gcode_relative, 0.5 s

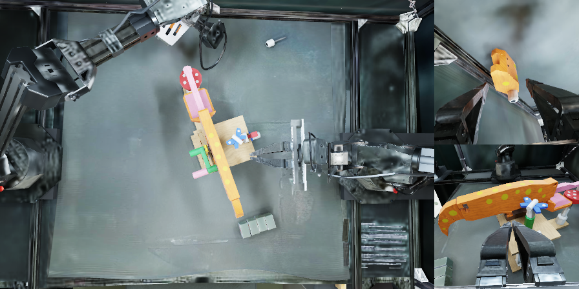R 21 -113 179, -4 97 -24, 100 3 -4, 0. L 373 95 58, 16 31 -94, -88 48 1, 58. Camera 10 10 846, 5 -6 -100, 1 -100 6

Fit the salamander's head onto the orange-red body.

T2 G91 G1 X1.1 Y2.1 Z-7.5 A0.0 B0.0 C0.0 S58.4
